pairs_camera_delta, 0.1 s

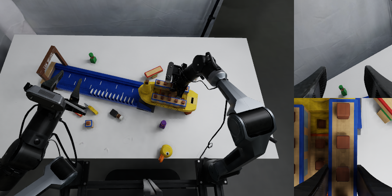R 121 -55 818, -35 29 89, 23 -90 38, 31. L -223 -53 514, 24 -83 51, 87 42 27, 47. Camera 851, 2 -38 -92

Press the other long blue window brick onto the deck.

R: position x=+0 y=+2 z=+1 rotation rx=-0.1 ry=-0.4 rz=+0.1 grip=-31 | L: position x=+0 y=+0 z=+0 rotation rx=+0.1 ry=+0.0 rz=-0.1 grip=+1
